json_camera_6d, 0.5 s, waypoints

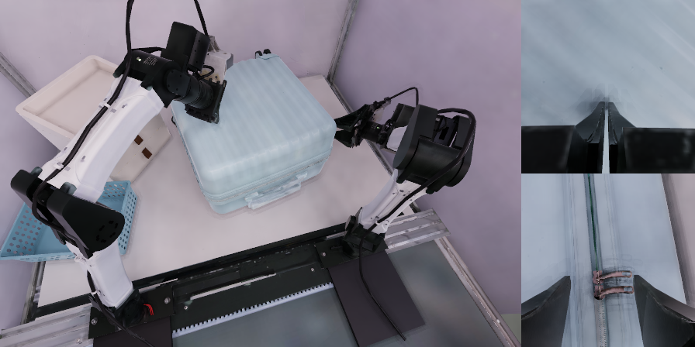R 241 -149 789, -75 -43 50, 27 49 83, 55. L -118 -148 631, 27 -8 96, 90 37 -22, 0. Camera 720, 0 -53 -85
{"right": {"position": [0.241, -0.149, 0.789], "rotation": [0.606, -0.754, 0.252, 0.268, 0.492, 0.828], "gripper": 0.055}, "left": {"position": [-0.118, -0.148, 0.631], "rotation": [0.335, -0.926, -0.175, 0.902, 0.369, -0.224], "gripper": 0.000}}

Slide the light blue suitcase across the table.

{"right": {"position": [0.226, -0.142, 0.784], "rotation": [0.539, -0.807, 0.243, 0.234, 0.420, 0.877], "gripper": 0.052}, "left": {"position": [-0.124, -0.123, 0.647], "rotation": [0.361, -0.930, -0.073, 0.902, 0.368, -0.226], "gripper": 0.000}}
